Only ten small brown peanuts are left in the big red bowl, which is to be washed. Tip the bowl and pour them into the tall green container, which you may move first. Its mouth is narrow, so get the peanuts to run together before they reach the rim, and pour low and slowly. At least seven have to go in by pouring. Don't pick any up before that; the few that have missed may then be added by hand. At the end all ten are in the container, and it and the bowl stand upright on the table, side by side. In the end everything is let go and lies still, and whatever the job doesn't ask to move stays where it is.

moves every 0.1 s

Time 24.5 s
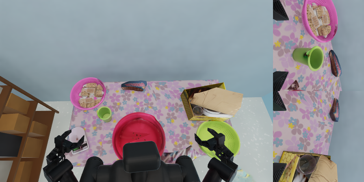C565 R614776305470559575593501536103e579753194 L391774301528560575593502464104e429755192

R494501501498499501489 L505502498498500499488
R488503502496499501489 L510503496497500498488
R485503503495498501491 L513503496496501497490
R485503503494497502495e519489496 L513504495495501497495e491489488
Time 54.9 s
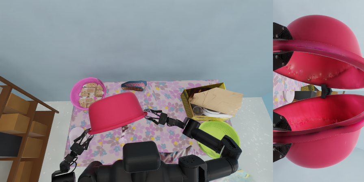C565 R509750330405502532530468590026e626721257 L422750300554502584579533449023e416727172

R513500498489500496490 L514502501488501495490
R512500498489500496490 L513502501489502495490
R511501498489501496490 L512503502488502495490
R511501499488501495490 L513503502487501495490
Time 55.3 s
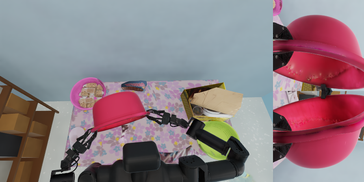C565 R515753329406515532530485594026e630713253 L428753301555515582580516443023e412717171

R510500500490500496490 L512502502489501496490
R509500500490500496490 L511503502490502496490
R510503500488501496490 L511506503488502495490
R508501500490501497490 L510504503490502496490
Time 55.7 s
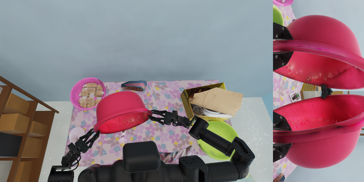C565 R519757329408526529530500595026e632708251 L431756301558526577580501440023e407711172

R508501501490500497490 L510503503489502496490
R509502501488500496490 L511505503487501495490
R508501501490501496490 L510504503490501496490
R508501501490501497490 L510505503490502496490
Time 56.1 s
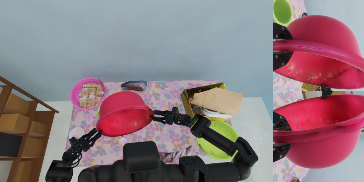C565 R523760328410536525532515594026e632705251 L435760302560536571579486440023e401706175

R509503500488501497490 L511507503488502495490
R507501502490501497490 L510504504490502496490
R507501502490501497490 L510504504489502496490
R508503502488501497490 L511506504487502495490
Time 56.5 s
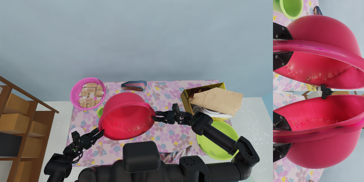C565 R527764327413545519534530589026e632704252 L438764302563545563577471443023e393704181

R507502502490501497490 L510505503490501496490
R506501503490501497490 L509506503490501496490
R507503501488501497490 L510508503487502495490
R506502502490501498490 L509506505489502496490
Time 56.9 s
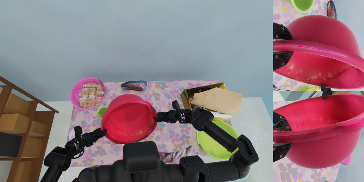C565 R531768326416552512538543582026e631705254 L442768303567552554574458448023e385703190

R506502503490501498490e496510507 L509506505490502496490
R506503502488501498490e495512510 L509507504488501495490
R505504502489502498490 L508507504489501496490
R506504502489502498490 L508507504489502496490
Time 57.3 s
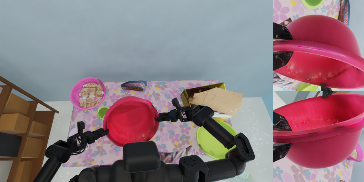C565 R534772326418558503541554574026e630708258 L445772303570556544571446455023e379702200

R506503502488502498490 L509508505488502496490
R506503503489502498490 L509507505488501496490
R505504503489501498490 L509508505489501496490
R505505502488501498490 L508509504488501496490
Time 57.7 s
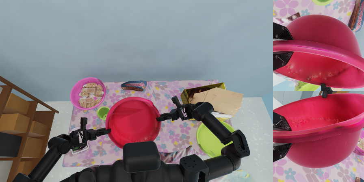C565 R537776325421561494545564563025e627711264 L448776304573560532568436465023e374702213

R505506501488502499490 L508510503488501496490
R505506501489502499490 L508510504488501496490
R505507500489502498490 L509511503488501496490
R504507501489501498490 L508511503488501496490
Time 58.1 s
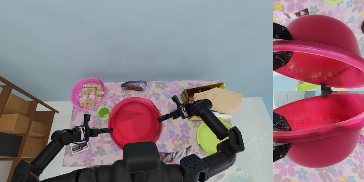C565 R541780325424563486549571550025e624714269 L451780305576561521564428475023e371701226

R504507501489501499490 L507512502488501496490
R503508501489502499490 L507512502489501497490
R503507500490502499490 L507512502489500497490
R503507501490501499490 L507512502489500497490
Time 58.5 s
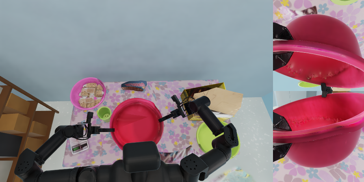C565 R543785324425563477552576538025e619717275 L453785305579561511562423485023e371701238

R502508501490501499490 L507513502489500497490
R501508501491501499490 L506512502490501497490
R501507500491501500490 L505512502491501497490
R500506501492501500490 L505511502492500498490
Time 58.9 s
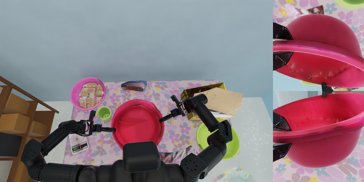C565 R545791324427561470555579528025e615718281 L455791305580559502559420495023e372701249

R500506501493501500490e492494512 L504510502493500498490
R499504501495501500490e494492511 L503508502494500498490
R499502501495501500490 L504507502495499498490
R499502501496501501490 L504507502495499498490
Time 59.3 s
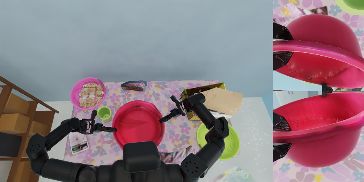C565 R546794323428560466556580522024e612717285 L456794305581558497558419500023e374702256

R498502501496501501490 L503506502495499498490
R497502501497501501490 L502505502496499499490
R497501502497501501490 L502505502497499499490
R498500501497501501490e495493507 L503504502497500498490
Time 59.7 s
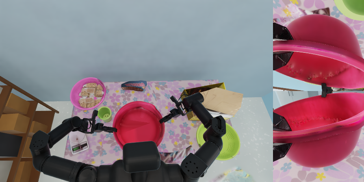C565 R547797323428559463557580518024e609718287 L456797305582557494558418504023e375703259

R497499501e497491507 L503503502497500499490
R498499502 L503502503
R497499502499501501490 L502502503
R496499502 L502502502498498498490
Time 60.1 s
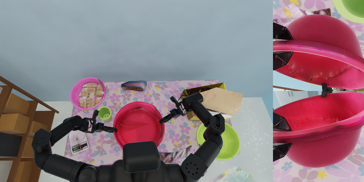C565 R547798323428559463557580517024e609716288 L456798305582557492558419505023e376703262

R496499502 L502502502
R497499501498500502490 L502502502
R497500501e496496506 L502502503498499499490
R497500501 L502502503
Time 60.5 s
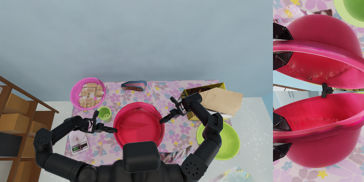C565 R547800323428558462557581515024e607717290 L456800305582557491557418507023e377704263

R497499501499501501490 L502502504
R496499502 L502502504
R496499502499501501490 L502502503499499499490
R497500501 L502503503
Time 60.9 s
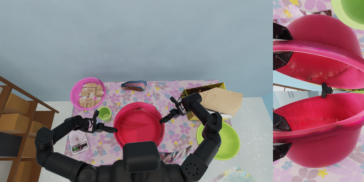C565 R547801323428558461558581514024e606716291 L456801305582556491557418507023e377704264

R497499501 L502502502
R496499500e498497503 L502502502
R496499500 L501501502
R496499500 L501501502
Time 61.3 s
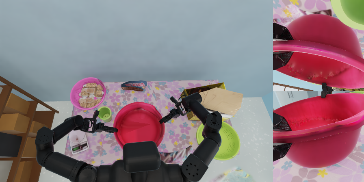C565 R547801323428558462557581514024e606715291 L457801305583556491556418508023e378704265

R496499500 L501502502
R496499500 L501502502
R496499500 L501501502
R496499500 L501501502
R496499500 L501502502
R496499500 L501502502
R496499500 L501501502
R496499500 L501501502
R496499500 L501502502
R496499500499500501540 L501501502499499500540
R496498500499500501540 L501501502499499500540
R497498501499501501540 L500501502499499500540
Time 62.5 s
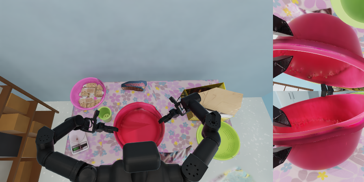C565 R546800323428557460557581514044e605716292 L457801306583555491556417508044e378705265

R503499502500501500531 L498501501499499501530
R506497504500501500518 L494498501500500501517
R508494505500500500510 L491495501500500500509
R510492507 L488493503
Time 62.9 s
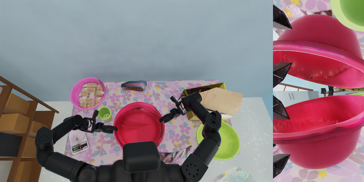C565 R548799324428557461556582514074e605715292 L455800306583555491556418509073e377704265

R511491507 L487492503
R511490507 L487491503500500501500
R511490507 L488491504500500502500
R510490507 L488490505501500507500
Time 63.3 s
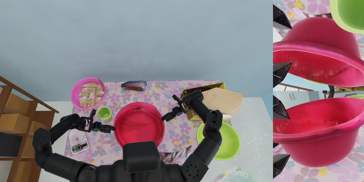C565 R552796326428557461556582514075e606712293 L450797306581558490559419509074e376702263

R510490507e500488503 L488490504502500511500
R509488506e501487503 L491486505502501512500
R509488506 L492485505502501513500
R506486505 L494484506502501515500
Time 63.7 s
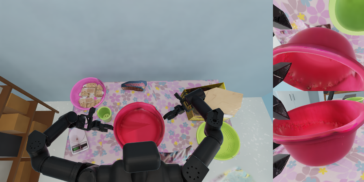C565 R555791328428557461556581514075e606708293 L446794307568573490573432507074e375699259

R505486503 L495484504502501516500
R503485502 L497483504502502515500
R502485502 L498483504502502515500
R501484502 L499484504501502515500
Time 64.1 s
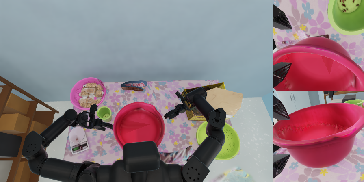C565 R556786328428557461557581514075e607706293 L444788308549587491587451504074e374696257

R501484502 L500483504501501513500
R500484501 L500484504502501512500
R500483501 L500485503502502510500
R500489502e501489501 L501490501501502505500
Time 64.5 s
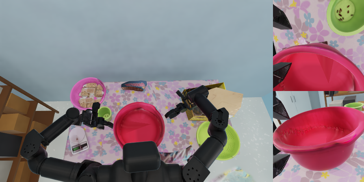C565 R556781328427557461556582513075e609703292 L444783309535593492594465502074e374694258

R500495503e500492502 L501496501
R502500501
hold
hold
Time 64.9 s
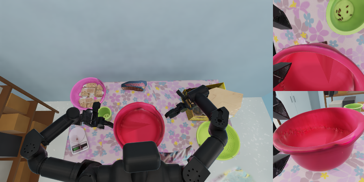C565 R556780329428557461557581514075e609701293 L444782309534594492594466501074e374693258

R500498501
hold
hold
hold
hold
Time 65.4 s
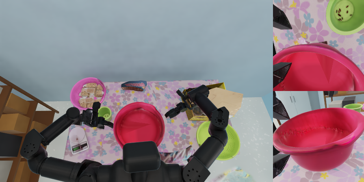C565 R556780329428557461557581514075e609701293 L444782309534594492594466501074e374693258

hold
hold
hold
hold
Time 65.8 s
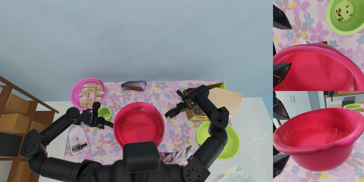C565 R556780329428557461557581513075e609701293 L444782309534594492594466501074e374693258

hold
hold
hold
hold
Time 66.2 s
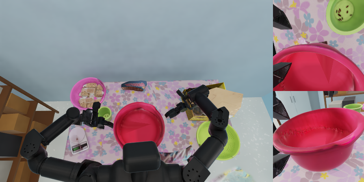C565 R556780329428557461557581513075e609701293 L444782309534594492594466501074e374693258

done
